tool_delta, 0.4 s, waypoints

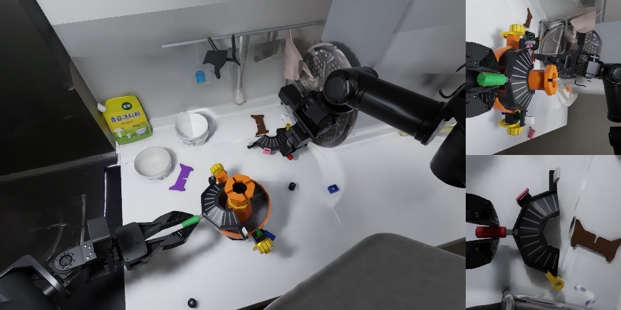R 186 721 500, -14 98 17, 85 3 52, 17. L -100 602 216, 84 26 48, 49 0 -87, 17. Camera 766, 0 83 56, 100 0 0

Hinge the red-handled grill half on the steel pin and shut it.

R502488479501501500483 L500500500500500500483
